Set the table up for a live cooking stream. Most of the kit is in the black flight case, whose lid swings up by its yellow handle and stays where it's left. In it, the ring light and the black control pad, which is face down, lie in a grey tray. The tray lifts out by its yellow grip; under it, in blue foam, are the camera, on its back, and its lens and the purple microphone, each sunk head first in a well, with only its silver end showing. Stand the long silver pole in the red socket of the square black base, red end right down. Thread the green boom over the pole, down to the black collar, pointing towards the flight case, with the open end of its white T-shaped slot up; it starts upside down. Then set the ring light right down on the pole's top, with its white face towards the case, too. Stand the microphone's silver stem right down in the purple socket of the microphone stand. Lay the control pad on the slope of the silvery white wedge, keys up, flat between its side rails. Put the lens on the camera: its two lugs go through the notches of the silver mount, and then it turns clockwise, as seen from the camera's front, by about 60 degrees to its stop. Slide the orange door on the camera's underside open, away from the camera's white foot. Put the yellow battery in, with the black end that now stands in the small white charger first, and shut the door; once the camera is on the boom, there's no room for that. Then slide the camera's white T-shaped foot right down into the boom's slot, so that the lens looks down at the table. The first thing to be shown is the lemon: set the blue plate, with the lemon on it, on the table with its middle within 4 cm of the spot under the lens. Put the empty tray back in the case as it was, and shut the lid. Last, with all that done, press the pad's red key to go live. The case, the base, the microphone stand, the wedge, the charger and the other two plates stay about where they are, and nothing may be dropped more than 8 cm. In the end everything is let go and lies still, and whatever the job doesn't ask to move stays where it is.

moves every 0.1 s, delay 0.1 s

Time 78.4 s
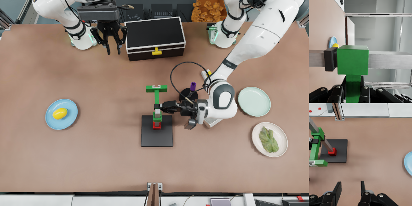C571 R460629350500587451400500499039e366566458 L499670304400502506498400500025e616603388

L498505500
L499502500
hold
hold
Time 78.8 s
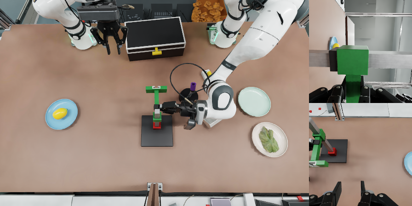C571 R460629350500587451400500499039e366566458 L499671305400501506499400500025e616603387

hold
L499501500500500500520
L499501500500500500520
L499501500501500500520
L500501499501500500513
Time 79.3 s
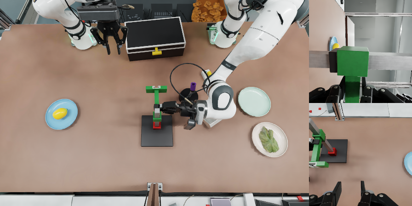C571 R460629350500587451400500499039e366566458 L499671305400501507499400500044e615604387

hold
hold
hold
hold
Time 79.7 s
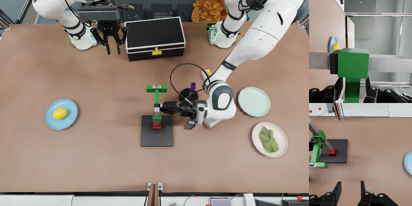C571 R460629350500587451400500499039e366566458 L499672304400501507499400500045e615604387

hold
hold
hold
hold
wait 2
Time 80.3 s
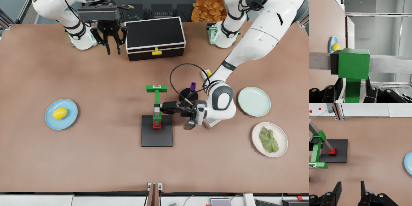C571 R460629350500587451400500499039e366566458 L499672304400501507499400500045e615604387

hold
R507511509503500500506 L509500500
R514521517507499500506 L518500500
R520530524511499501506 L527499499
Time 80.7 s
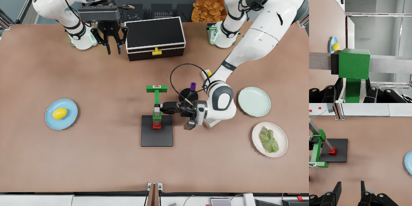C571 R461630352501588453400500499045e366566458 L500672304400501507499400499045e616604387

R518527519509499501500 L525498501
R519529518510499502506 L529498503
R520532520511499503506 L531498506
R523535523513499503506 L534499508
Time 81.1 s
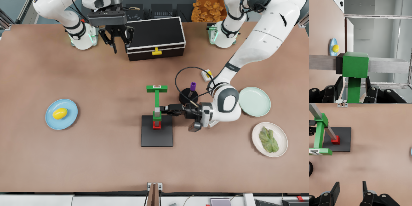C571 R466637358503592460400502498048e368566457 L505672301400499506501400499045e618604386

R519528518511499504500 L530499510
R520528519511499504507 L522500512499501497500
R521529520512499504507 L514500514498502497500
R524531523513499504506 L508500516498502497500
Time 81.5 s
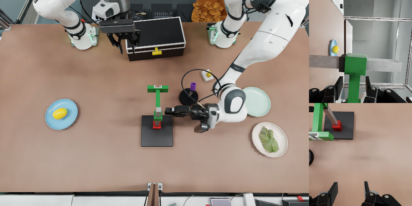C571 R472648366503596472400502496058e372566453 L512671300400498504501400498045e620603387

R521524517511499504500 L506500515498502497500
R523525517511499504506 L506500515498502497500
R524527519512499503506 L506500514498502497500
R526531523514498503506 L506500512498502497500
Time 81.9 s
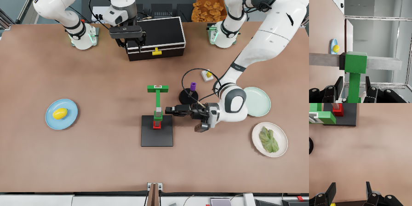C571 R476655372502598480400501496061e376566451 L512672301400499505501400498045e621602387

R522525518511498504500 L506499508
R523526518511498504507 L503499504
R524528520512499504506
R527531524514498503506 L499502499
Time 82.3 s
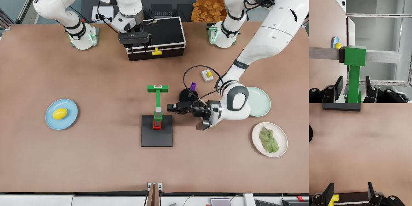C571 R482664379502600491400501494067e381567447 L514671304400502507498400500045e622600389

R522526518512498503500 L498503498
R523527518512498503506 L498502497
R524528520513498503506 L498502496
R527531524514498504506 L499502496
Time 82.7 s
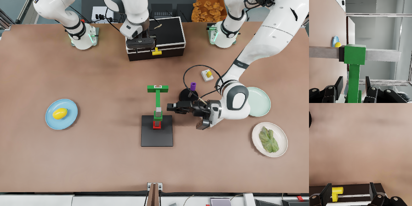C571 R488673386501600503400501493076e388570443 L514671304400502507498400500045e622599389

R523526520512498504500 L499502496
R524528520512498503506 L499502497
R525529522513498503506 L499501497
R526530524514498503506 L499501497
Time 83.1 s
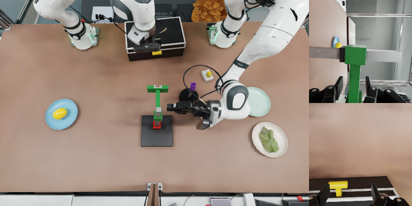C571 R493681392500599512400501492079e394572439 L514671304400502507498400500045e622599389

R523526520512498503500 L499501497
R522524518511498503507 L499500497
R520521516511498502506 L499500498
R518517515510498502506
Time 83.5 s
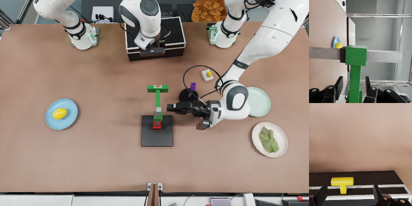C571 R498689399499598522400501491089e400576435 L514671304400502507498400500045e622600389

R516515513509498502500
R514512511508499502500
R513510509507499502500
R511509508507499502500
